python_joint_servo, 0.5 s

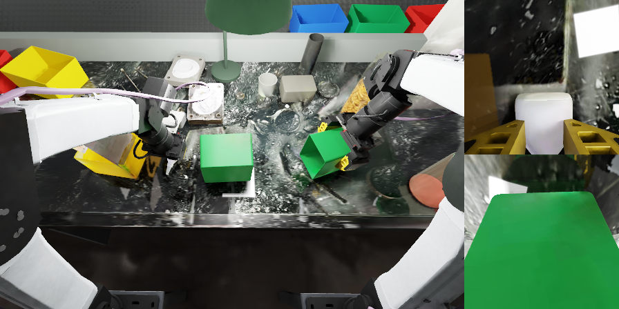R joints -9 117 89 -71 -19 62, 354 -251 70, -9 34 -93, -95 -30 -2, 80. L joints -12 109 67 -35 -1 -3, 372 170 21, 22 -3 -97, -17 -99 -1, 25. Camera 59 -1 553, 50 1 -87, 1 -100 0
right.servo_j([-0.159, 2.042, 1.555, -1.235, -0.334, 1.080])
right.gripper.move(0.080)
left.servo_j([-0.216, 1.896, 1.168, -0.615, -0.015, -0.046])
left.gripper.move(0.025)

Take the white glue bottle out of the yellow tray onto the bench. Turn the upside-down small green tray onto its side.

right.servo_j([-0.167, 2.053, 1.545, -1.264, -0.362, 1.084])
right.gripper.move(0.062)
left.gripper.move(0.015)
